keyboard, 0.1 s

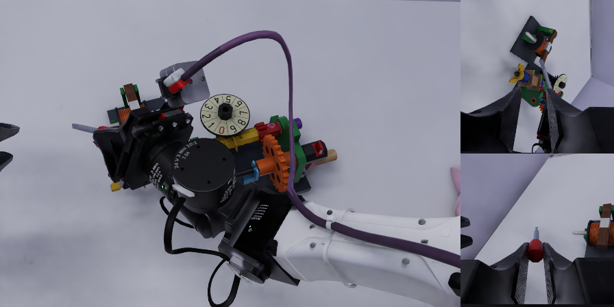R -125 508 296, -67 8 73, 67 49 56, 15. L -239 476 261, 7 69 72, 32 -70 64, 29. Camera 706, 5 88 47, 100 -5 0

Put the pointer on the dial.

R> x15 L> d9 f2 w1 l2
